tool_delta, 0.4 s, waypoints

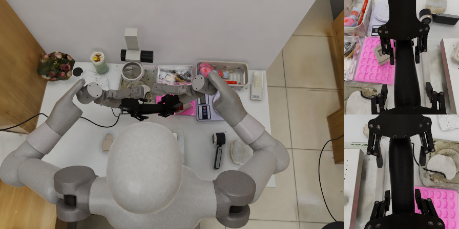R -29 1083 422, -64 77 -5, -7 0 100, 45. L -101 1077 417, 72 69 5, 7 0 -100, 71. Camera 1261, 1 94 34, 100 -1 0

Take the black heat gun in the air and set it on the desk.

R499501500500500500455 L499499501501500499434
